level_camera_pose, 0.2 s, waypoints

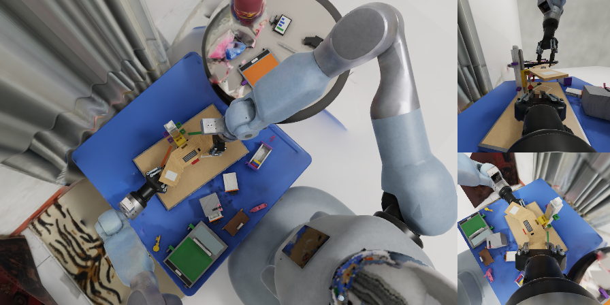R -63 1157 210, -35 94 -4, -11 0 99, 58. L -170 1234 160, 67 21 71, 71 8 -70, 20. Camera 1304, 0 99 15, 100 0 0
R484789303465594496489500599058 L458808290567521571571508430020

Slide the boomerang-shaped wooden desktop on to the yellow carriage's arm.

R483789304465594496488500599017 L458808290567521571571508430019
